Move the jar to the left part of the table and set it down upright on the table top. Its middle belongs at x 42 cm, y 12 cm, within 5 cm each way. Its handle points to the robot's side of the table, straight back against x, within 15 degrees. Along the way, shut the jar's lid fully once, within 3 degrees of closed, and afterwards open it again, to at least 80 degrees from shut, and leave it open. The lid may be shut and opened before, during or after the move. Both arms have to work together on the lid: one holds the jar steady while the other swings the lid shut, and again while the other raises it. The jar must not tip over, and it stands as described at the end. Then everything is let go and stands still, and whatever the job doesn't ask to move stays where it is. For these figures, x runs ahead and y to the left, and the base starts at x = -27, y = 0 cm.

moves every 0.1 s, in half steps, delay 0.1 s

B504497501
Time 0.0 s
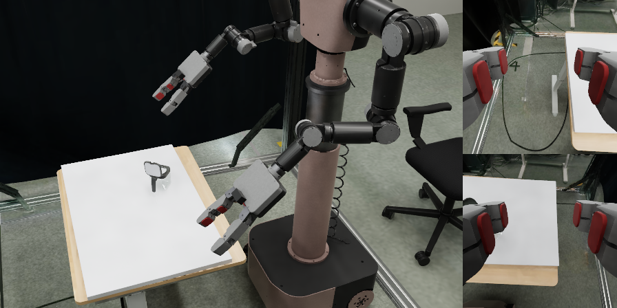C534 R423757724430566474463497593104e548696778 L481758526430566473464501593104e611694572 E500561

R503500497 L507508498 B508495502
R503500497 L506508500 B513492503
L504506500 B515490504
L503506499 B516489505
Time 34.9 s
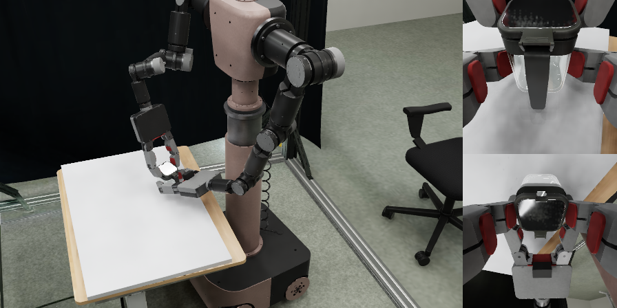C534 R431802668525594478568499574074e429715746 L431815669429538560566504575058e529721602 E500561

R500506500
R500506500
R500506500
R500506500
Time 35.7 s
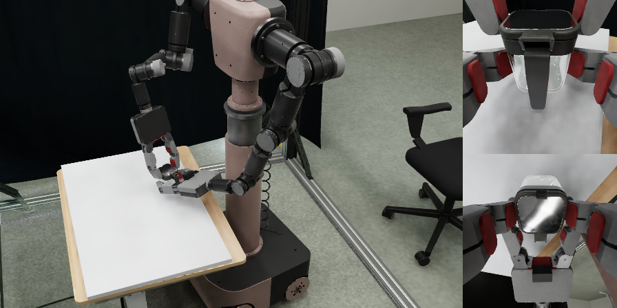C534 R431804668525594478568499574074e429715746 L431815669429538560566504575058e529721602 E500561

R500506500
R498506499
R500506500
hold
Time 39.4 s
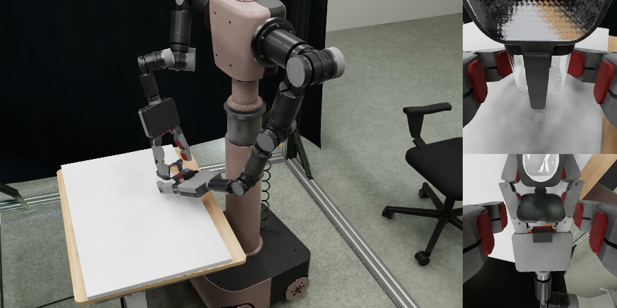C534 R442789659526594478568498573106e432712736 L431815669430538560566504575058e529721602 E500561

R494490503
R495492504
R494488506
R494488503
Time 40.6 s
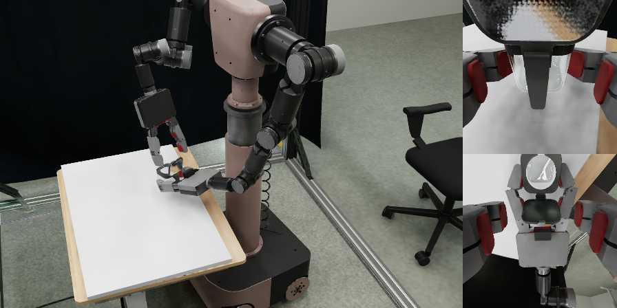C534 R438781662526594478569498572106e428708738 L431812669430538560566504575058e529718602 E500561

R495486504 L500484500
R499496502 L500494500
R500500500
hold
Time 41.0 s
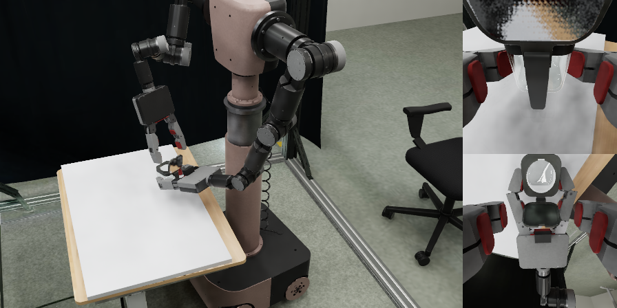C534 R437779663525594478569498572106e428706739 L431810669430538560566504575058e529716602 E500561

L491494495502496501490e502500501
L472482477504486505490e512504503
L450470450507472508490e525510505
L437466417507458511490e534512508
L442470385507448508490e546516513
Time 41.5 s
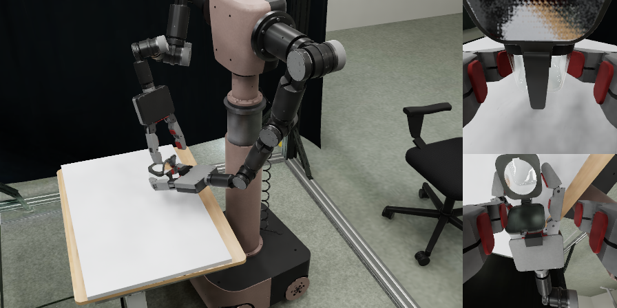C534 R437779663525594478569498572106e428706739 L420804658416531545549505587058e533718603 E500561

L458482353507442504490e562518513
L481496325504438500490e573518514
L508512311501438494490e573516514
L536526310501442491490e564510514
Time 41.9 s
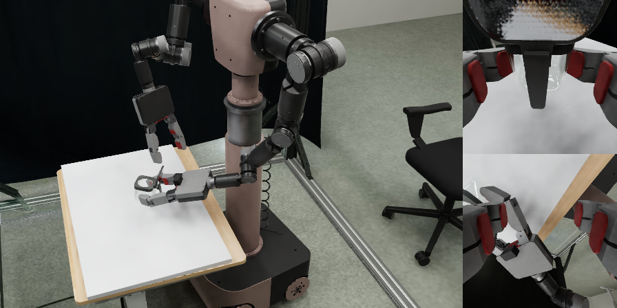C534 R437779663525594478569498572106e428706739 L415802621404529504505503600057e543720606 E500561

L556530331502448489490e549504515
L564530361502456489490e543502513
L556524399502468492490e531500511
L536516442501482494490e519500507
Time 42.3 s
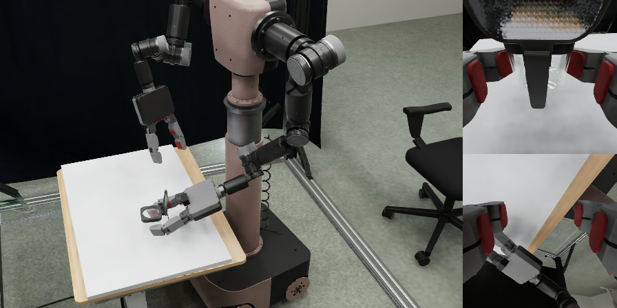C534 R437779663525594478569498572106e428706739 L428809590411536473472503596057e553722609 E500561

L515506479499494497490e508500502
hold
hold
hold
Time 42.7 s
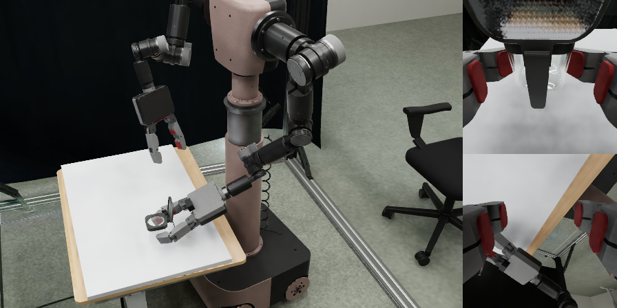C534 R437779663525594478569498572106e428706739 L430810588412537471470503595058e554722609 E500561

hold
L497510501
L497520501
L496522502
L496520502
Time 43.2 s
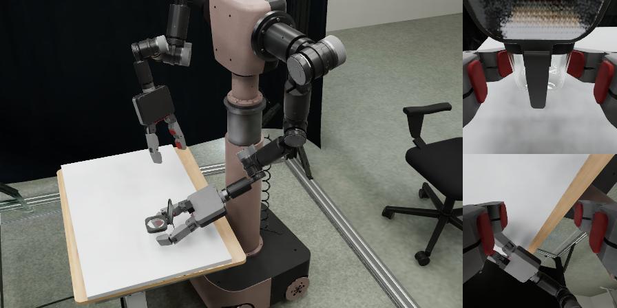C534 R437779663525594478569498572106e428706739 L430814587412537470469503595057e547721608 E500561

L494514503
L495510501
L503508502500500500518
L505500503500500500518
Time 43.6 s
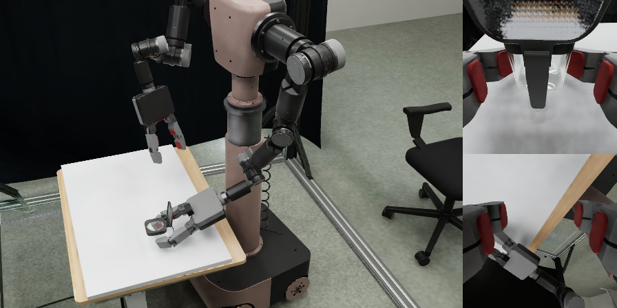C534 R437780663525594478569499573106e427707739 L429815588412537471470504595058e540721607 E500561

L508500502502500501536
L510498503500500500524e505502496
L511500504500500500529e514504496
L509500508500502500524e533508498
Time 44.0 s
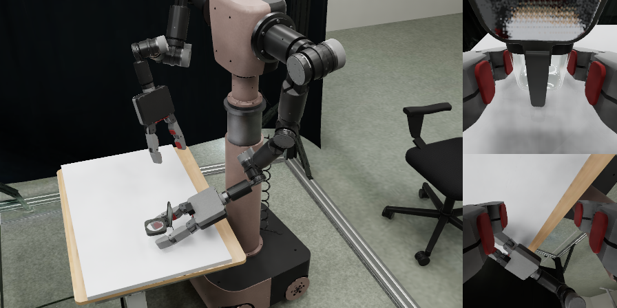C534 R437779663525594478569498573106e427707739 L430814588411536471470503595098e544722607 E500561

L517498503500500500507e546508501
L525496505
L526498508
L526498508
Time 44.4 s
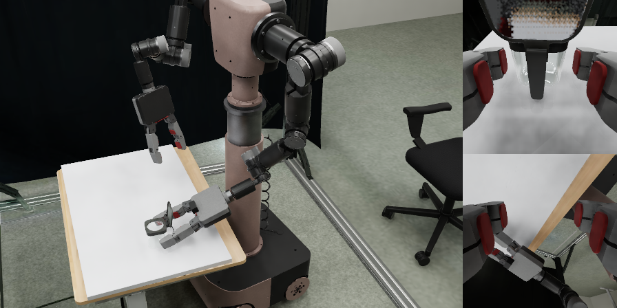C534 R437779663525594478569498573106e427707739 L434813590411536471470503595106e552723607 E500561

L524496507
L524496507
L524494507
L524492507
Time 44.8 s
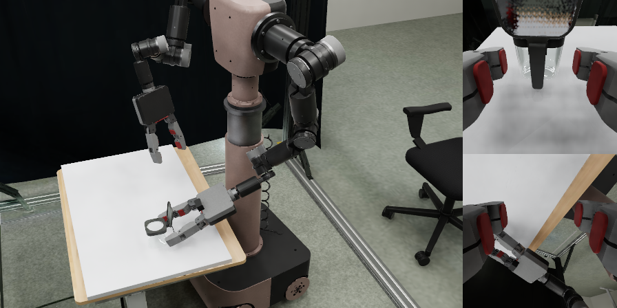C534 R437779663525594478569498573106e427707739 L439812591411536471470503595106e560723608 E500561

L522490506
L521488508
L519486507
L519486504
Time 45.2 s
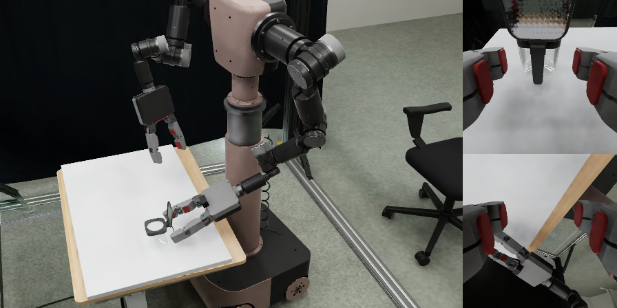C534 R437779663525594478569498573106e427707739 L443809593411536471470503595106e568723610 E500561

L519484504
L518484506
L516484505
L516484505
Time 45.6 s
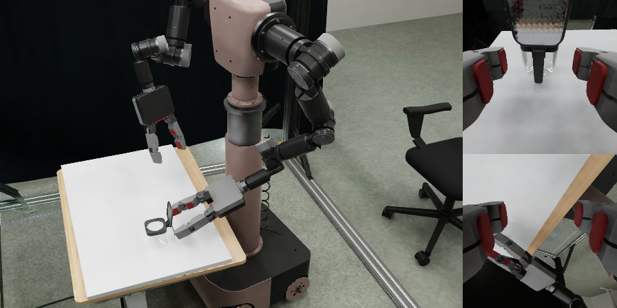C534 R437779663525594478569498573106e427707739 L446805594411536471470503595106e575721611 E500561

L516484505
L516482505
L510490503
hold
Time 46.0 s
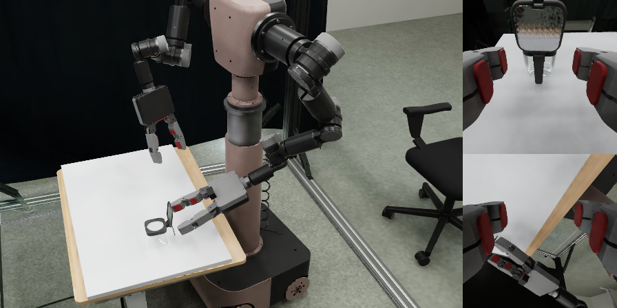C534 R437779663525594478569498573106e427707739 L449801594411536471470503595106e580720613 E500561

hold
hold
hold
hold
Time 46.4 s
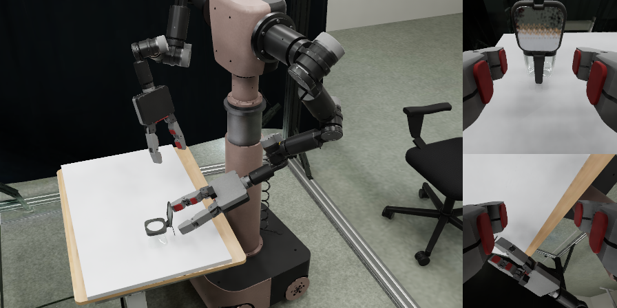C534 R437779663525594478569498573106e427707739 L449801594411536471470503595106e580719613 E500561

hold
hold
hold
hold
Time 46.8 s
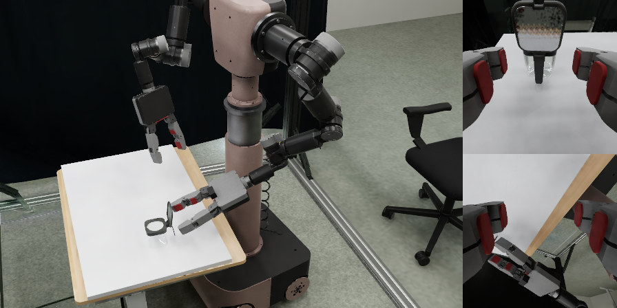C534 R437779663525594478569498573106e427707739 L449801594411536471470503595106e580719613 E500561

hold
hold
hold
hold
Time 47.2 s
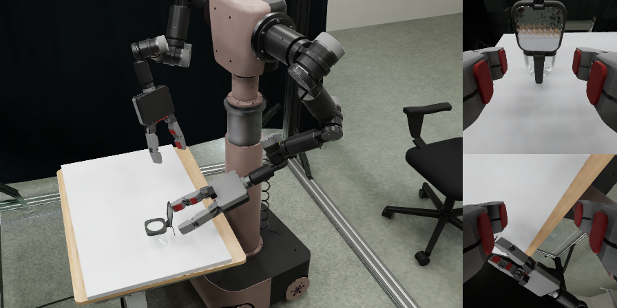C534 R437779663525594478569498573106e427707739 L449801594411536471470503595106e580719613 E500561

done
